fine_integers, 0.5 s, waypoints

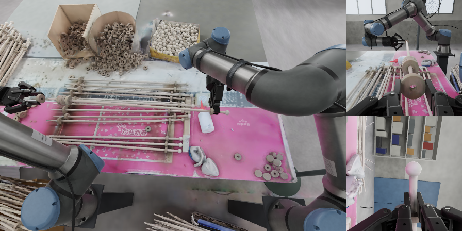R 376 -128 169, -100 1 0, 0 -12 99, 10. L 363 568 235, 2 -100 -10, -100 -2 1, 34. Camera 71 4 748, 43 6 -90, 7 -100 -4
37555,-12753,16914,12926,-11584,-13014,1031,36254,56840,23504,12990,-12663,11707,3432

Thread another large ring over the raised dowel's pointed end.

37563,-12740,16943,12924,-11580,-13010,7,36386,50637,23030,12999,-12680,11708,35
